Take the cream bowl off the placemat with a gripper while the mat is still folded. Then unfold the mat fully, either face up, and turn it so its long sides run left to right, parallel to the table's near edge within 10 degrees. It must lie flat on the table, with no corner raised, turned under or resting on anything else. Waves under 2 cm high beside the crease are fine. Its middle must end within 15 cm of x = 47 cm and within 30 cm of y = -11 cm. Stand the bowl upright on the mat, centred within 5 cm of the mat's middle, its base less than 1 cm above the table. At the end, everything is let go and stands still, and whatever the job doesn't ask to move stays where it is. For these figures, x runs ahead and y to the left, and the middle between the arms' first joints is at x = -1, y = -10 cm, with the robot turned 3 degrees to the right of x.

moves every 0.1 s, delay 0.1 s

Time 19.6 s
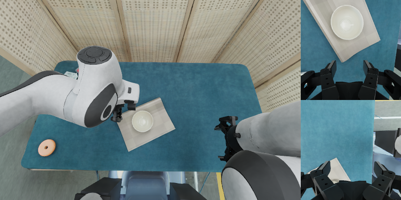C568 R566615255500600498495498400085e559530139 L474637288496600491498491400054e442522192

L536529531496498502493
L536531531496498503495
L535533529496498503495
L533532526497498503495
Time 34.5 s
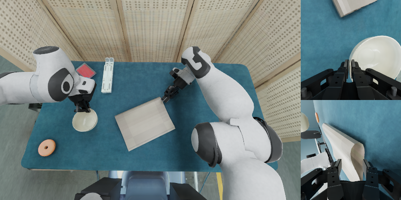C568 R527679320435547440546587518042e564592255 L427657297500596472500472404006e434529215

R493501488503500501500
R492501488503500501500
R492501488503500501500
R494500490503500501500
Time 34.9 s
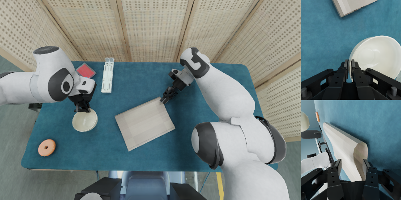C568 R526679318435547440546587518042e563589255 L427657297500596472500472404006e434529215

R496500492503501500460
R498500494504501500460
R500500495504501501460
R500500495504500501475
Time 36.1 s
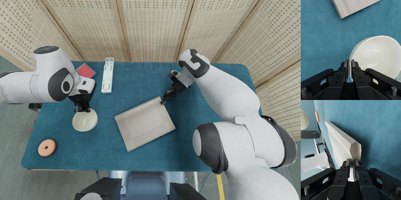C568 R524679315435548442545587521008e562583253 L427657297500596472500472404006e434529215

R499501502
R499501502
R500501502
hold
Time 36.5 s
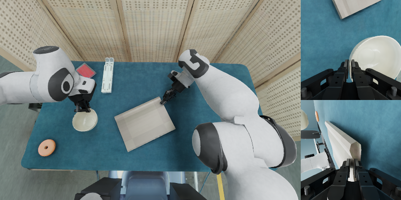C568 R524679315435548442546587521008e562583253 L427657297500596472500472404006e434529215

hold
hold
hold
hold
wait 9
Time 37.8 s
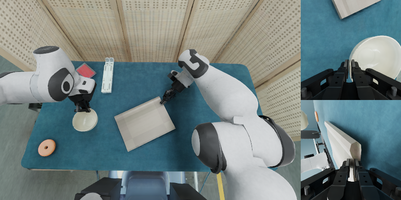C568 R524679315435549442546586521009e562583254 L427657297500596472500472404006e434529215

hold
hold
R497479499496501499491
R493458498492502497491
R490440497489502495491
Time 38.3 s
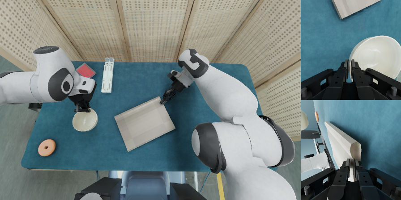C568 R524678316435548441546587520009e562583253 L427657297500596472500472404006e434529215

R488427497487502494492
R486422496487502493493
R486422494487502493493
R489445493491502495494
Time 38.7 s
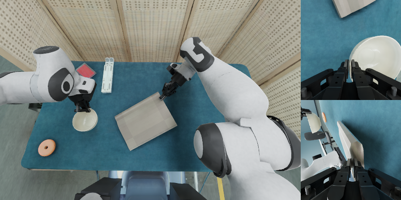C568 R522663316436545438550586510006e562579252 L427657297500596472500472404006e434529215

R493467493494501497500
R496485492496500499500
R497494491496500500500
R498497492497500500497
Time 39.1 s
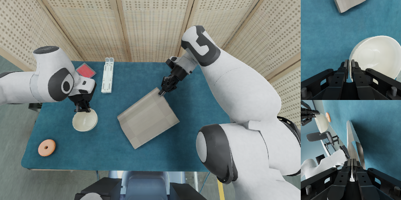C568 R520650317437545436554584505003e561574251 L427657297500596472500472404006e434529215

R498497492497500500497
R498497492
R498497494
R499496495
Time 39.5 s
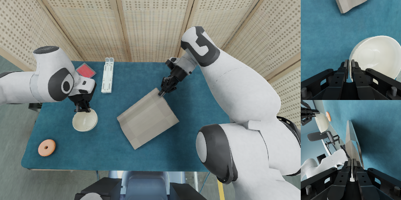C568 R519650316437543435554584504003e561574251 L427657297500596472500472404006e434529215

R501496497
R502496498
R502497499
R502498500
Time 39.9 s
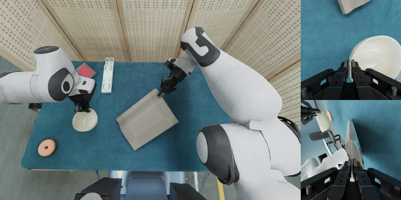C568 R519649314437542435554584502003e561574250 L427657297500596472500472404006e434529215

R502500501
R502501501
R502502501
R501503501
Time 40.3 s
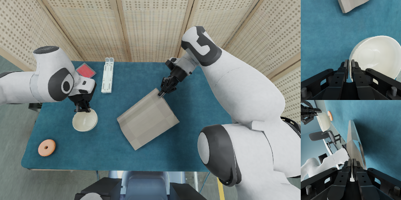C568 R519648314437542435554584502003e561573250 L427657297500596472500472404006e434529215

R501502501
R500502501
R500502501
R500502501
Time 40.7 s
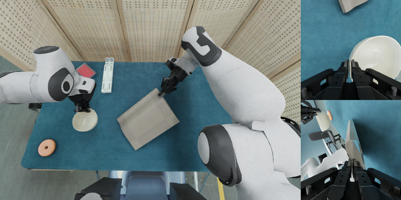C568 R519648314437542435554584503003e561573250 L427657297500596472500472404006e434529215

hold
hold
hold
hold
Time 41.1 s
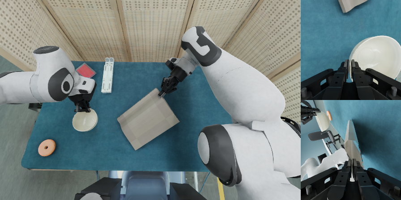C568 R519649314437543435554584503003e561573250 L427657297500596472500472404006e434529215

hold
hold
hold
hold
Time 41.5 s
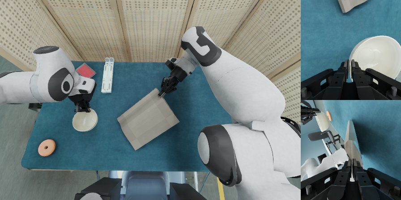C568 R519649314437543435554584503003e561573250 L427657297500596472500472404006e434529215

hold
R504493497493501496497
R509485493486503491497
R513477490480504487497
R517472489478504485497
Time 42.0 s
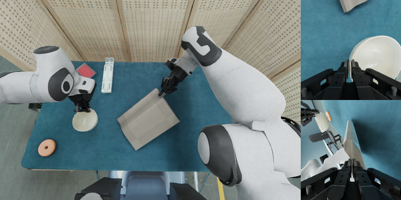C568 R520647313438541434558581496003e562573250 L427657297500596472500472404006e434529215

R519470489477504484497
R520471488477503484497
R519474489478504483497
R518477489479504482497
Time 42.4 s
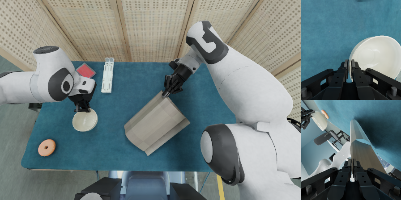C568 R524640310440536429570568476003e563573250 L427657297500596472500472404006e434529215

R517480490480504480497
R516480490481504479497
R515480490482504479497
R515479490483505479497
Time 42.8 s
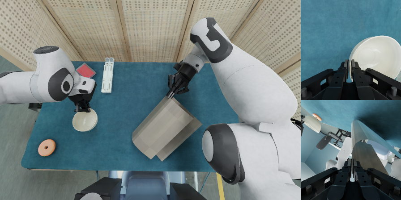C568 R528636308442534426578549462003e564573250 L427657297500596472500472404006e434529215

R514479489483504478497
R514478488483504478497
R511480487483504478497
R509482486483504478497
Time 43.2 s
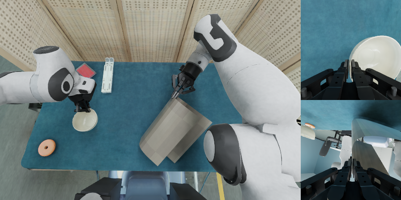C568 R533633306445534424583523450003e565571249 L427657297500596472500472404006e434529215

R505486487484505477497
R502489488486506476497
R498491488487506476497
R496492487487506475497
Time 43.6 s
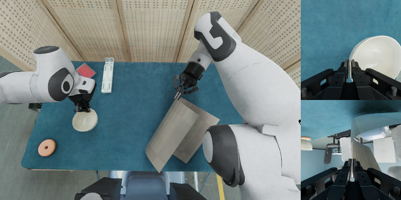C568 R536631304449535422582492443003e563570249 L427657297500596472500472404006e434529215

R495493487488507475497
R494495488489507475497
R494497488489508475497
R494497488489508475497
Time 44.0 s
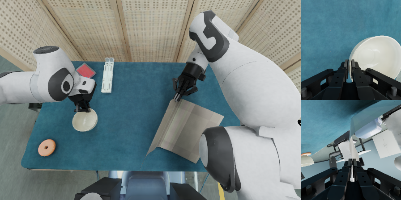C568 R535631302453539421572465440003e560567247 L427657297500596472500472404006e434529215

R493499488490508475497
R492500487492509475497
R489502487494509475497
R487503485496509474497
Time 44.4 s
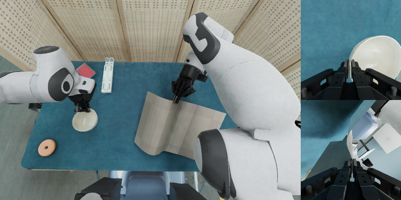C568 R534633300458543420555442439003e556564246 L427657297500596472500472404006e434529215

R486503484496509474497
R485503483497509474497
R486504484497510474497
R487505485497510474497
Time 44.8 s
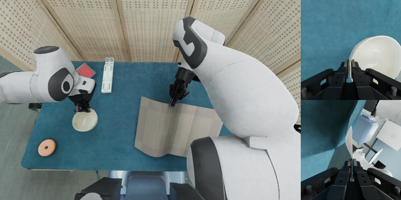C568 R530636297464552422531428438003e550559242 L427657297500596472500472404006e434529215

R489506487497510475497
R490508489497510475497
R491519495497507482497
R491529501498504490497
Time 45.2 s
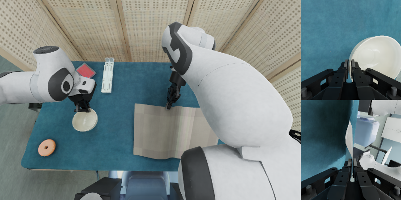C568 R527640295472558424506422438003e545556239 L427657297500596472500472404006e434529215

R493532504498502496497
R495540510497502498497
R494545515497502499497
R493544520
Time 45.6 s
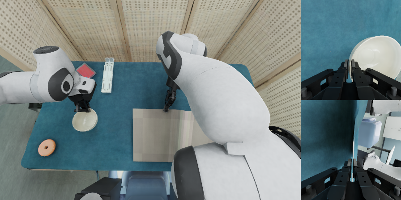C568 R526649295475559423500420440003e543559240 L427657297500596472500472404006e434529215

R491546524
R491547526499502502496
R490541525499502503496
R491540524498502503495
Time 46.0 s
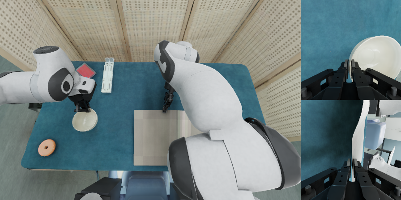C568 R526660297477558422499419441005e542567245 L427657297500596472500472404006e434529215

R491537522498503503494
R491533520498503503494
R491522516499502503494
R491516515499502503493
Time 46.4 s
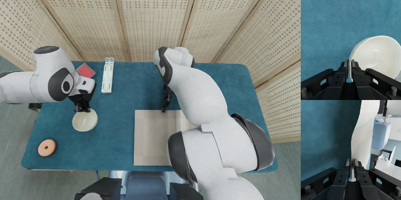C568 R525673301476556421498418442007e544580250 L427657297500596472500472404006e434529215

R490512514499502503493
R490511513499502503493
R491511513499503503493
R492511512499503503493
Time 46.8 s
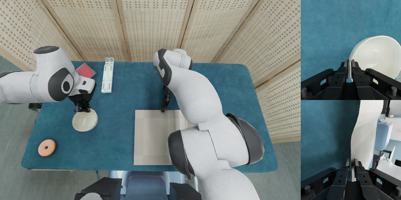C568 R525677303477555420498418443008e545586252 L427657297500596472500472404006e434529215

R492511511499503503492
R491510511499502504492
R491510511500502504492
R491508510500502503492
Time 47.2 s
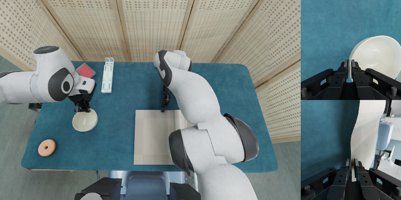C568 R525679304477555420498417444008e546589253 L427657297500596472500472404006e434529215

R491505509500502503492
R491502508500502503492
R491500508500502503492
R491499507500503503492
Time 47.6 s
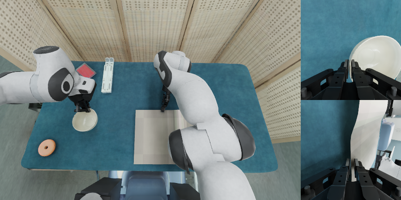C568 R525682305477555419499417444008e547593254 L427657297500596472500472404006e434529215

R492499507500503503492
R493500506500502503492
R496500504
R497500502
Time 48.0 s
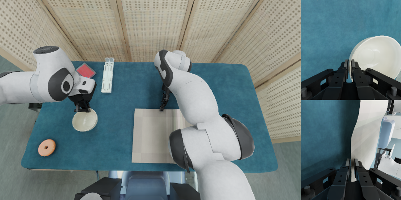C568 R524681306474554420500417444008e547594254 L427657297500596472500472404006e434529215

hold
hold
hold
hold
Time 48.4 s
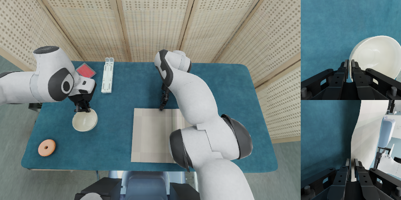C568 R523682307473554420500417444008e548596254 L427657297500596472500472404006e434529215

hold
hold
R501499499500500499517
R501499499500500499517
R500499499500500499517
